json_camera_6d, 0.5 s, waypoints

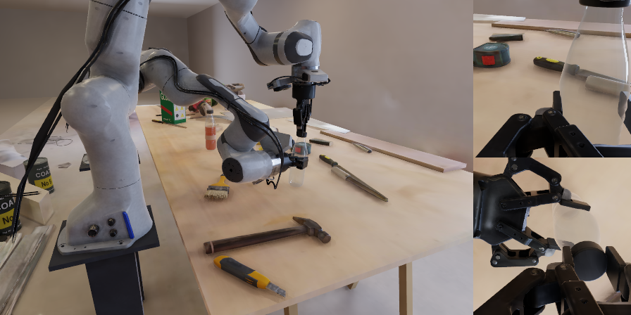R 224 -90 985, 1 95 32, 49 -29 82, 32. L 223 1 1014, 69 -10 72, 72 25 -65, 53. Camera 450, 0 -94 -34
{"right": {"position": [0.224, -0.090, 0.985], "rotation": [-0.870, -0.150, 0.470, 0.493, -0.286, 0.822], "gripper": 0.032}, "left": {"position": [0.223, 0.001, 1.014], "rotation": [0.113, -0.964, -0.240, 0.717, 0.247, -0.652], "gripper": 0.053}}

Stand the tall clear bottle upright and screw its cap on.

{"right": {"position": [0.224, -0.080, 0.987], "rotation": [-0.944, -0.125, 0.305, 0.329, -0.314, 0.890], "gripper": 0.000}, "left": {"position": [0.216, 0.006, 1.015], "rotation": [0.110, -0.965, -0.239, 0.716, 0.244, -0.654], "gripper": 0.012}}
